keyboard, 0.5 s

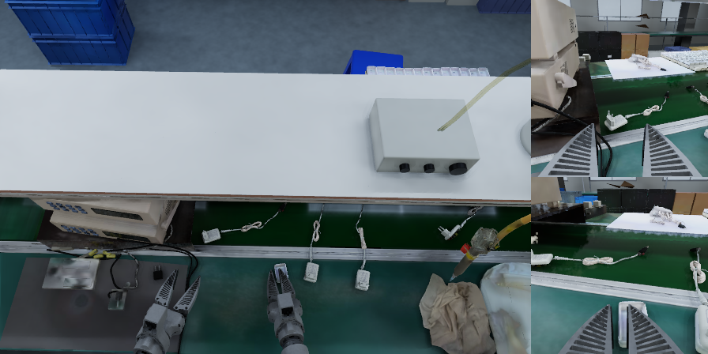R 30 1249 288, -16 46 87, 98 0 18, 19. L -235 1128 250, 27 38 89, 96 -1 -29, 61. Camera 1278, 0 89 46, 100 0 0

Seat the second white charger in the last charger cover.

R> a42 r35 w19 k2 q5 l1 L> a28 r1 e5 z2
